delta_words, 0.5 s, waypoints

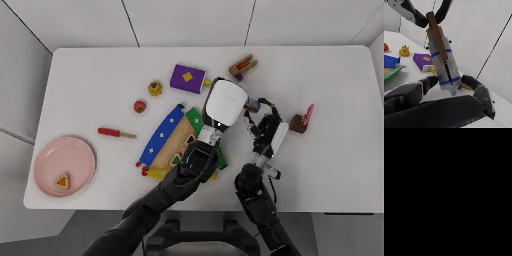R 159 737 308, -55 11 83, 77 -32 55, 40, tips -12 123 171, -10 186 169, -14 119 104, -35 126 109, -55 129 107. L 79 658 317, 1 76 65, 57 -54 62, 11, tips 2 134 171, 0 167 168, 10 120 106, 31 124 110, 49 127 105. Camera 849, -3 95 32, 100 3 0

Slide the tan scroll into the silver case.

R right 0 tipaway 0 close 40t500499500i500500500 L right 13 down 13 near 2 tipaway 0 close 11t500500500i500500500
